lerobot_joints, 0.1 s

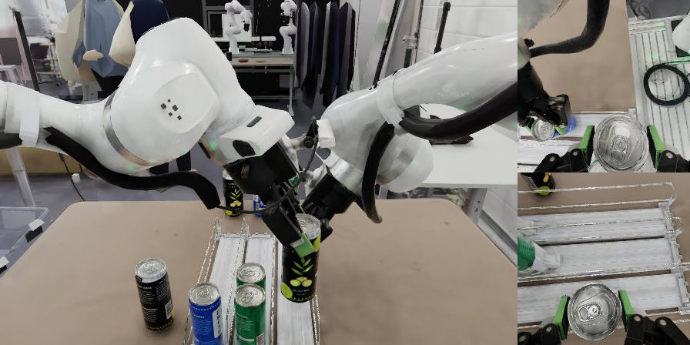R joints 52 -3 -24 -132 45 138 -92, 468 -83 125, 2 56 -82, 100 -4 -1, 53. L joints -57 -13 4 -128 -27 137 57, 310 -82 248, -2 -53 -85, -100 4 0, 58. Camera -140 -21 567, 90 1 -43, 1 -100 -1
{"right_j1.pos": 51.7, "right_j2.pos": -3.0, "right_j3.pos": -24.3, "right_j4.pos": -132.1, "right_j5.pos": 45.3, "right_j6.pos": 138.0, "right_j7.pos": -91.7, "right_grip.pos": 65, "left_j1.pos": -56.9, "left_j2.pos": -13.0, "left_j3.pos": 4.5, "left_j4.pos": -127.8, "left_j5.pos": -26.7, "left_j6.pos": 136.7, "left_j7.pos": 57.3, "left_grip.pos": 72}

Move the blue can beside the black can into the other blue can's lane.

{"right_j1.pos": 51.7, "right_j2.pos": -2.9, "right_j3.pos": -24.4, "right_j4.pos": -131.8, "right_j5.pos": 45.7, "right_j6.pos": 138.2, "right_j7.pos": -92.1, "right_grip.pos": 16, "left_j1.pos": -57.3, "left_j2.pos": -11.3, "left_j3.pos": 4.6, "left_j4.pos": -131.2, "left_j5.pos": -29.8, "left_j6.pos": 141.5, "left_j7.pos": 61.0, "left_grip.pos": 22}
